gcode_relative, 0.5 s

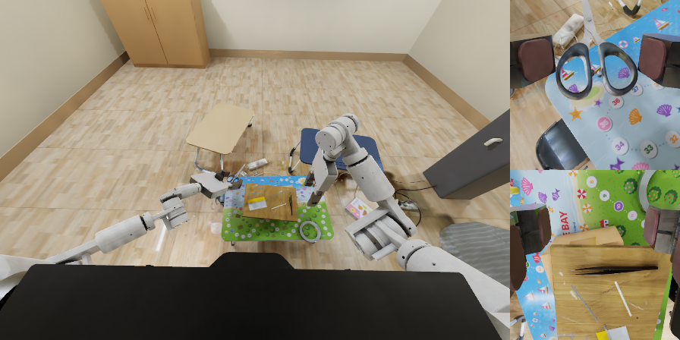R 500 -289 175, 0 0 -100, -100 7 0, 101. L 655 120 83, 64 -46 -62, -60 -80 -3, 63. Base. Camera 65 -3 962, 59 0 -80, 2 -100 2

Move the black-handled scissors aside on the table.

T2 G91 G1 X15.4 Y-5.7 Z-28.8 A0.6 B-0.6 C-0.8 S31.2
